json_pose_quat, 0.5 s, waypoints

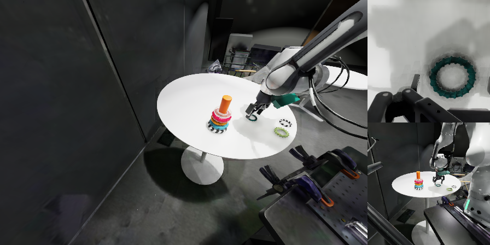R 529 -53 16, 0 0 -100, 3 100 0, 88. Camera 276 527 455, 62 -30 -72, -43 -90 2
{"arm": {"position": [0.529, -0.053, 0.016], "rotation": [0.000, 0.015, 1.000, 0.000], "gripper": 0.088}}

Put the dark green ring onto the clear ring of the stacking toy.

{"arm": {"position": [0.530, -0.053, 0.009], "gripper": 0.035}}
